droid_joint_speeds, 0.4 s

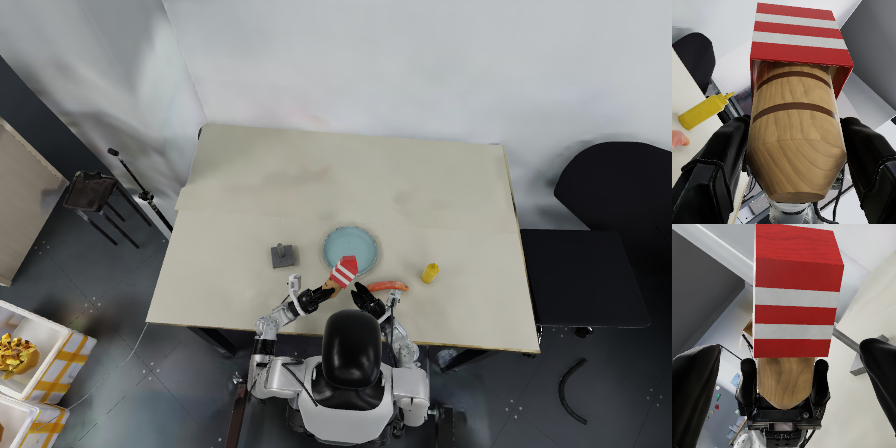R joints 0 -10 4 -27 74 31 25, 250 -13 160, 63 70 33, 57 -14 -81, 78. L joints -10 24 7 -8 -81 49 -45, 254 55 152, 43 -82 38, -56 9 82, 48. Camera -95 42 1193, 47 1 -88, 7 -100 2

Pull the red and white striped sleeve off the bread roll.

[0.00, -0.01, 0.00, 0.01, 0.00, -0.01, 0.02, 0.06, -0.01, 0.00, 0.00, 0.01, -0.01, 0.00, 0.00, 0.44]
